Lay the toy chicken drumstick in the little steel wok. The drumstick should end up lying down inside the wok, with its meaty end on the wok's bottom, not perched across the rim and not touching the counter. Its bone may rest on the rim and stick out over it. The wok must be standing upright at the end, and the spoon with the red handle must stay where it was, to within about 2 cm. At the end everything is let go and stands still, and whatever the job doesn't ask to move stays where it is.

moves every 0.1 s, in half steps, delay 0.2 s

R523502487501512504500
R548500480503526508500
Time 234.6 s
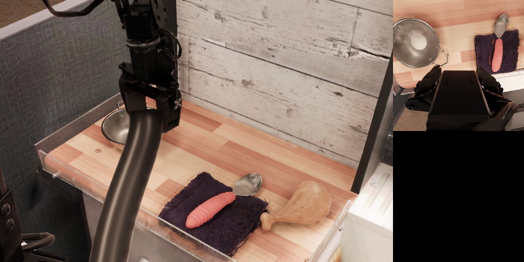C537 R488590376509600496428509568051

R567502471503530508500
R576504464503528508500
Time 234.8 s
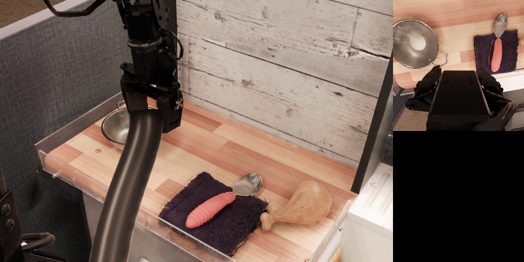C537 R490590375508600496430509571051

R568504465503526508500
R566508465501526508500
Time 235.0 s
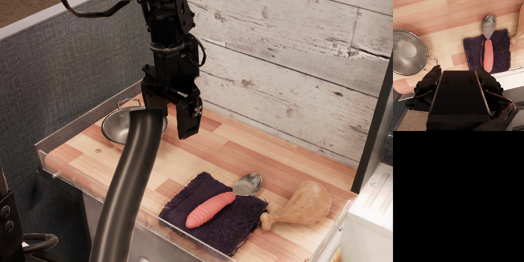C537 R496590373506600496435507576051

R568510463501526508500
R566510467503526508500
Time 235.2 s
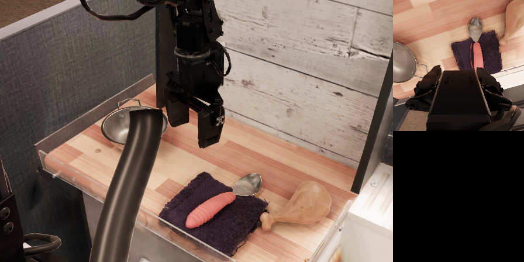C537 R502591369503600495440506580051

R566514465503528508500
R567514469503526506500
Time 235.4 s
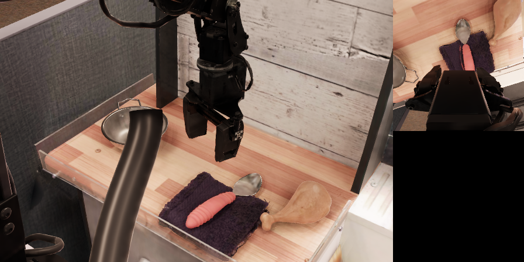C537 R507593365499600493445505584051

R563514470503524506500
R544508482502518504500
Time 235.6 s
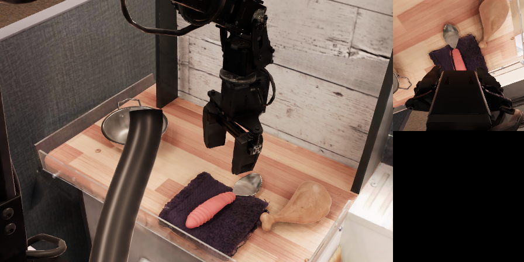C537 R512594362496600493451504587051

R535512487502514502500
R531516490502512502500
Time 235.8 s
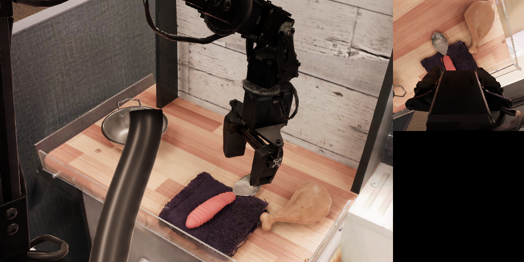C537 R517596359493600493457503590051

R531516490504512501500
R527514492504512501500
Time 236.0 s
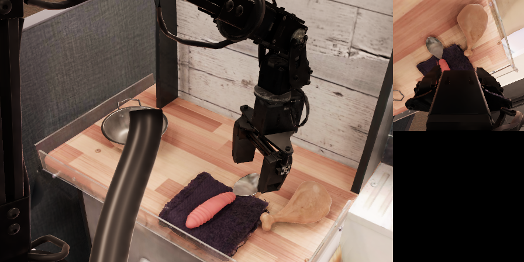C537 R519597358492599493459504591051

R524510495504512499500
R524508497504510499500
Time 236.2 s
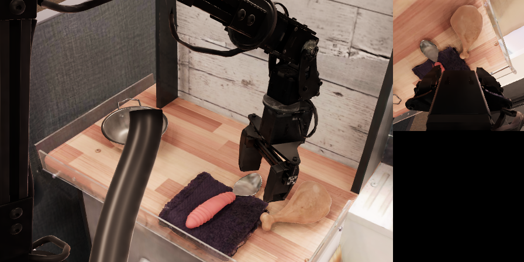C537 R521599356490599492462503592051

R522508499504508499500
R522508497506508497500
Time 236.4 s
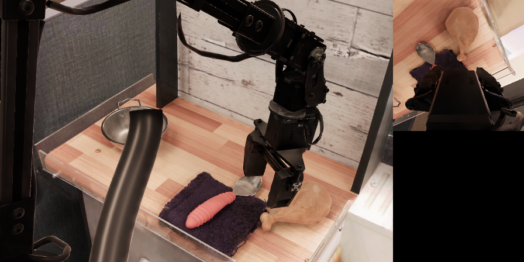C537 R522600356488599492464503593051

R520508497506510499500
R520504499504508498500
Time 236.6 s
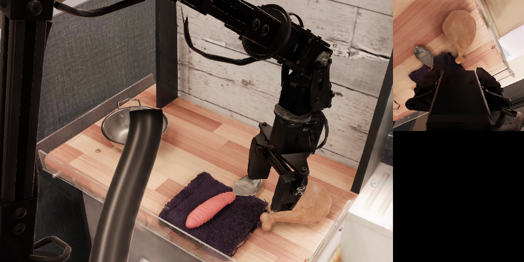C537 R523601355488599492465503594051

R514502500504506498500
R512498502504504498500
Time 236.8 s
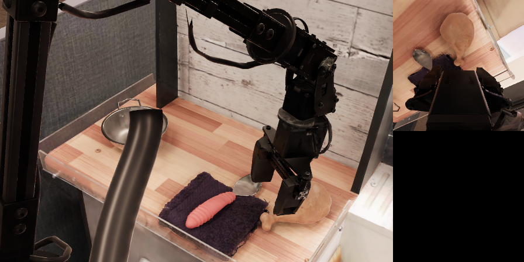C537 R524602355487599493467502594051

R512498502504504498500
R510498503504504498500
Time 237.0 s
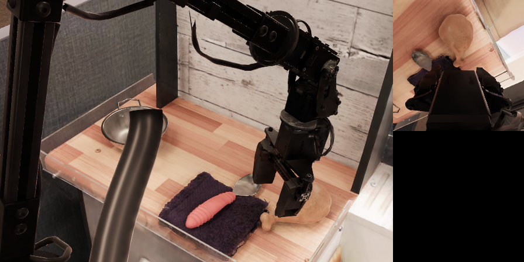C537 R524602355487599493467503594051

R510498503503504496500
R508498503
R504498503
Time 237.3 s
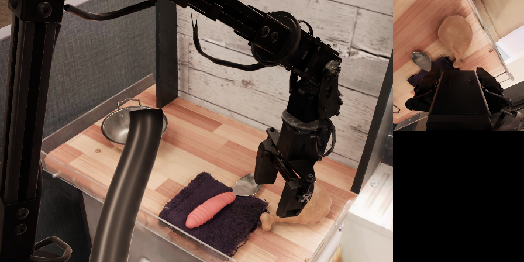C537 R525602355487599493468502595051

hold
hold
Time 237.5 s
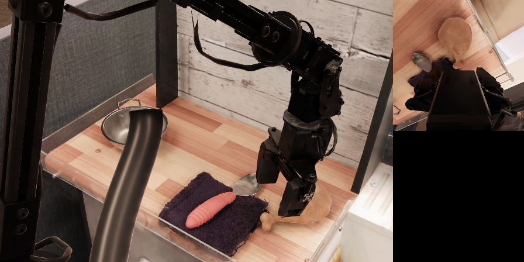C537 R525602355488599494468502595051

hold
R502518500
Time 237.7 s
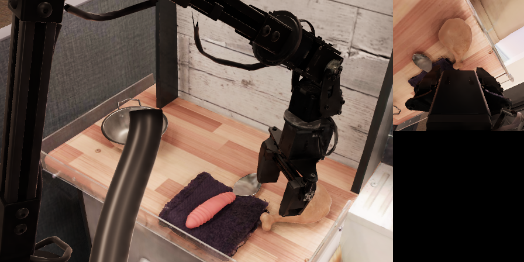C537 R525602355488599494468502595051

R504532499502502500500
R499536496
R497526494
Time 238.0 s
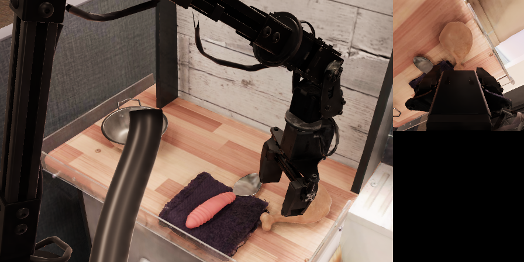C537 R526603356490599496468501595051

R496520497
R494522497
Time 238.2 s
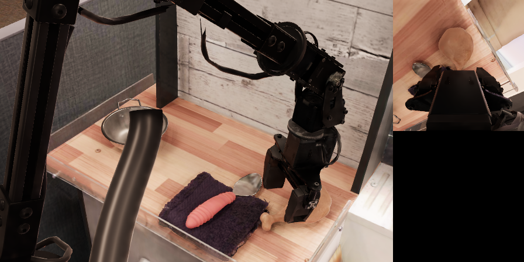C537 R528606356491599497469500595051

R494522497
R491520495
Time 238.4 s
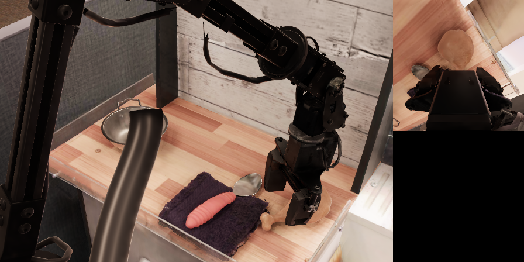C537 R528607356491600497470500595051

R491516495
R493516495499500504494
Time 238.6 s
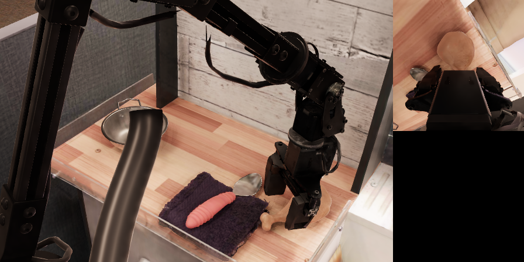C537 R528609356491600497470500595051

R493520495499500504494
R493516495498498502488
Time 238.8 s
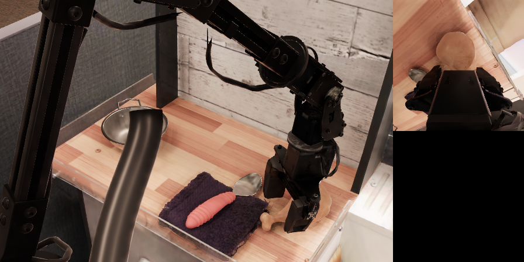C537 R528610356491600497470500595050

R493508495498498502488
R491504495498498502488
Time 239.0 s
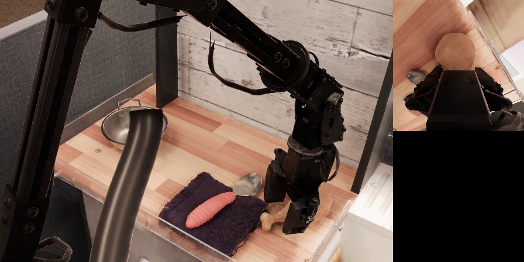C537 R528611356490599497470500596045

R492504497498498502488
R494504497498498502488
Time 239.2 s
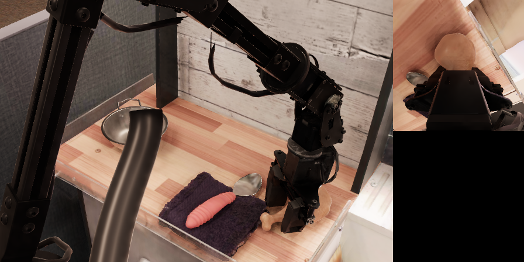C537 R528611356490599497470500595035

R494504497498498502488
R496502497498498502488
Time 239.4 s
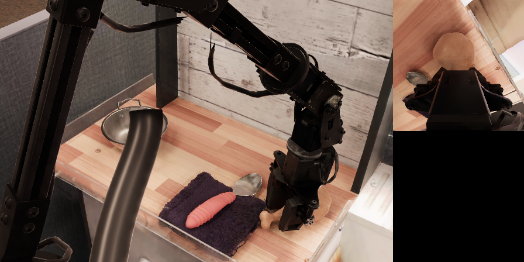C537 R528612356490599497470500595028

R496502499498500502488
R496502499500500500488
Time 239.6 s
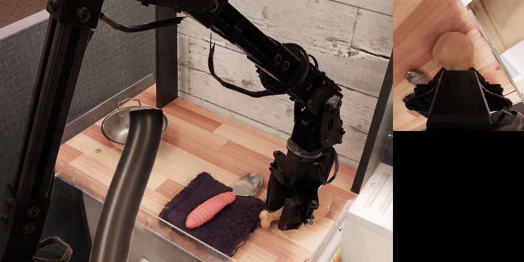C537 R528612356490599497470500595026

R498502498500500500494
R498500498498500502494
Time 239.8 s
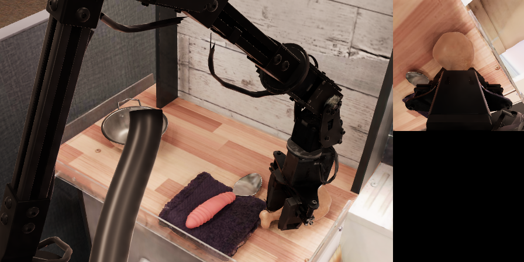C537 R528612356490599497470500595025

R498500498498500502494
R498502498500500500504
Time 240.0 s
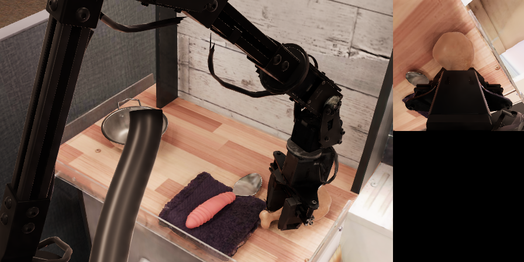C537 R528612356490599497470500595025

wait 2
R489474506499500504500
R479450511497500506500
R456432530494500515500
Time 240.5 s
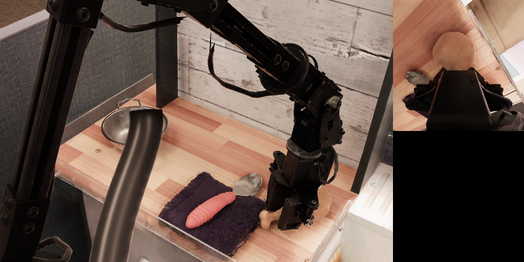C537 R527611356489599497470500595025

R442414554496498517500
R439428560498496512500
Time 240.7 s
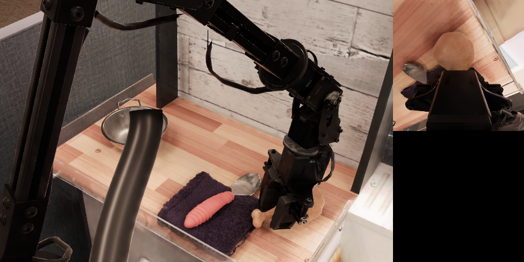C537 R523608354482598492470502595025

R445446560499496508500
R444456554499498510500
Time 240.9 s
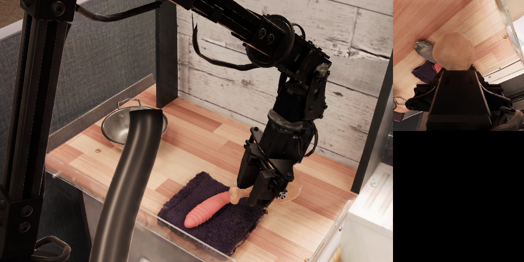C537 R517602358474596489470503595025

R467468539
R465474539501498504500
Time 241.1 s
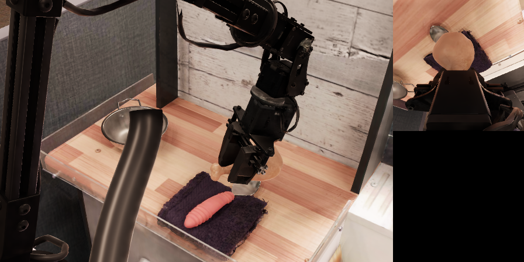C537 R511598362469594487469503595025

R454472546499500508500
R442470554499498510500
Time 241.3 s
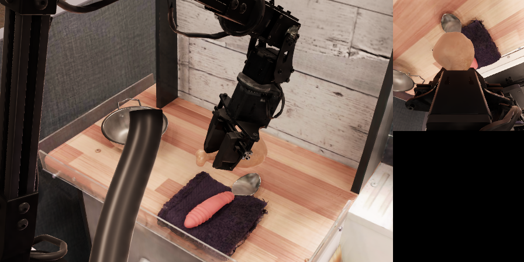C537 R507596365466593486469503595025

R459480540501496504500
R459484538499498506500
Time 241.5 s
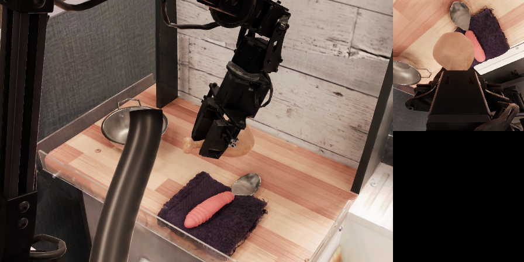C537 R502593369463592485470503595025

R447484545497500510500
R438486552498498512500
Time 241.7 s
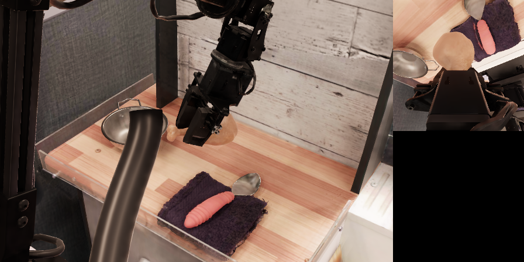C537 R498592372461590484469503595025

R457492538499496508500
R457494538499496508500
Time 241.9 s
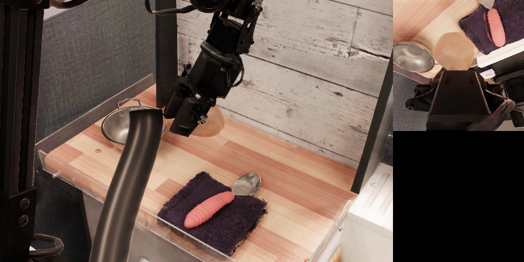C537 R493591376456588483470503595025

R445496545495500511500
R440498548495500511500
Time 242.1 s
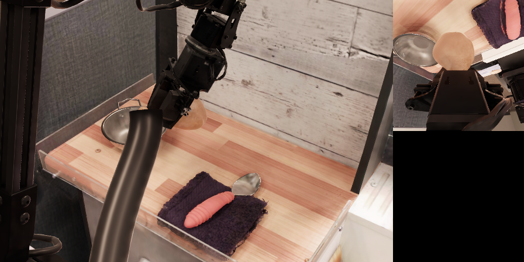C537 R489591379453587482469503595025

R452498536499496508500
R463502529499496506500
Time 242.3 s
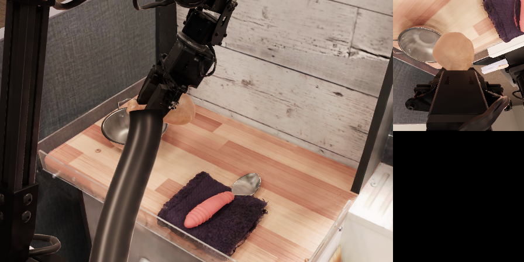C537 R484591382449584481470504595025

R467506528499500506500
R469508526499500506500
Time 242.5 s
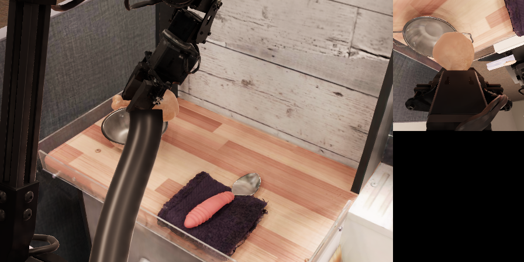C537 R479591385447582479468504595025

R475506521499498504500
R481502521500500502500
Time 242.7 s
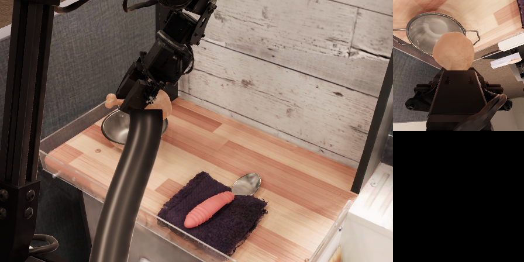C537 R477592387445580478469504595025

R482502518500500502500
R484500516
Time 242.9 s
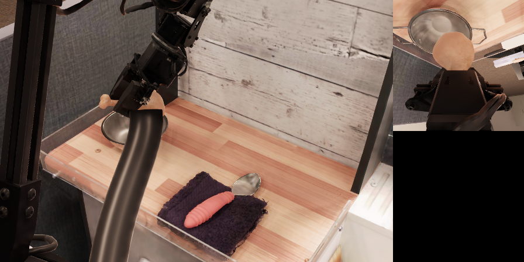C537 R475593388443579477468504595025

R484500518502500502500
R484498518502500502500
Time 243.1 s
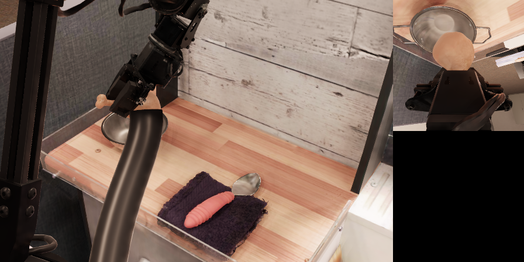C537 R473594389443578477468505595025

R486500518500500502500
R490498513
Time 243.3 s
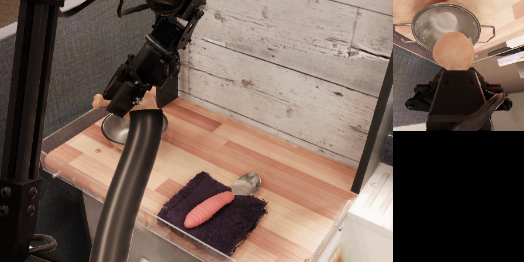C537 R472594390442578476468505595025

R493496509
R497494508
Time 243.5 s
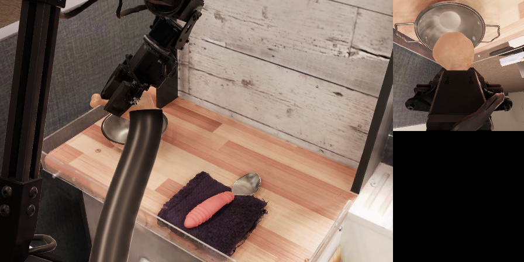C537 R471595391441577476468505595025

R497494508
R497492508
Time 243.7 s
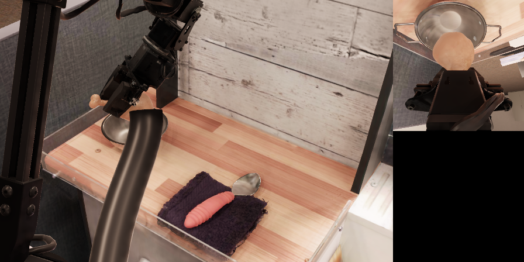C537 R471595391441577476468505595025

R497494506
R499498504
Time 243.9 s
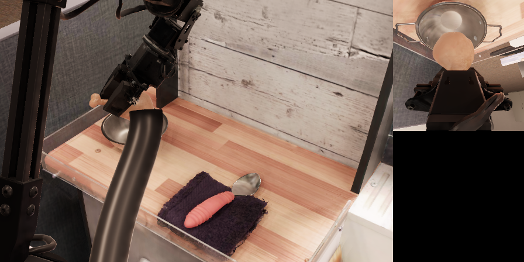C537 R471595391441577476468505595025

hold
hold
